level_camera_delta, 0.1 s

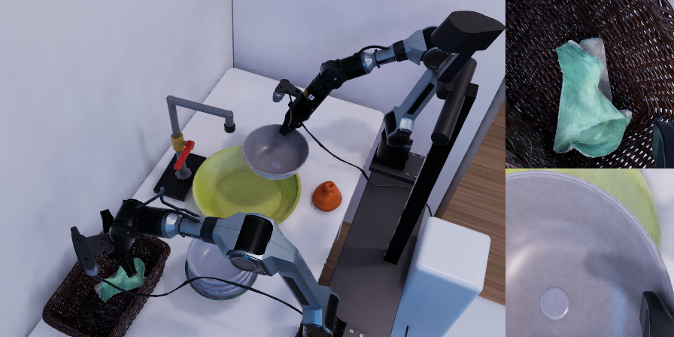R 92 1021 969, -51 86 -9, 33 28 90, 6. L -329 1022 571, -39 91 15, -47 -33 82, 0. Camera 1186, 0 78 63, 100 0 0

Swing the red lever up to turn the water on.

R500500500500500500494 L521492534502513510500
